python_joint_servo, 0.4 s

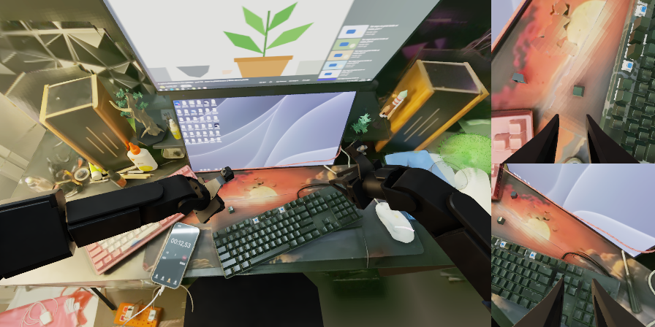R joints 4 36 16 -106 -33 19 49, 461 -205 163, 50 43 -75, 65 -76 0, 28. L joints 32 -38 -79 95 47 5 -44, 435 102 69, 18 -38 -91, -82 -57 7, 28. Torso joints 0. Base. Camera 218 24 655, 51 0 -86, -1 -100 -1
right.servo_j([0.071, 0.625, 0.272, -1.852, -0.576, 0.328, 0.860])
right.gripper.move(0.028)
left.servo_j([0.550, -0.668, -1.385, 1.660, 0.823, 0.085, -0.766])
left.gripper.move(0.028)
torso.move(0.000)
base.move(0.000, 0.000, 0.000)

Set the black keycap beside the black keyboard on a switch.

right.gripper.move(0.030)
left.servo_j([0.565, -0.695, -1.420, 1.651, 0.714, -0.052, -0.632])
left.gripper.move(0.029)
